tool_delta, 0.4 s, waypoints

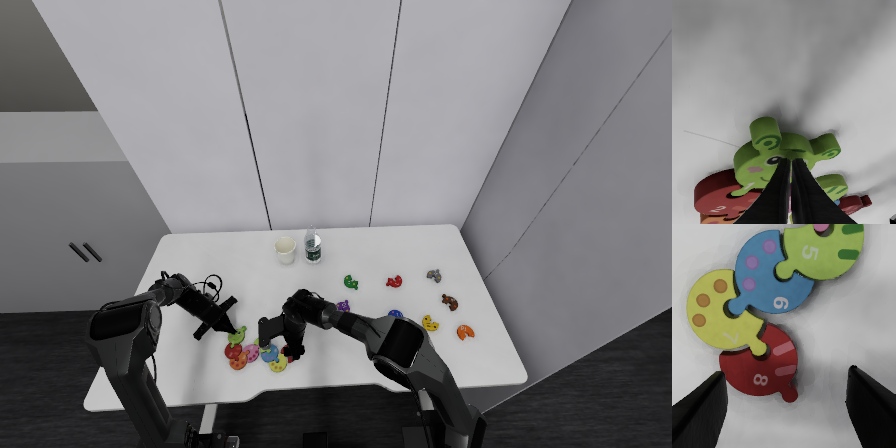R -123 831 326, -22 98 -2, -20 -3 98, 65. L -303 854 369, 52 84 -16, 66 -27 71, 0. Camera 880, 1 72 69, 100 -1 0

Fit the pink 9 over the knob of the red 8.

R477554482485504561501 L501497503501501500500
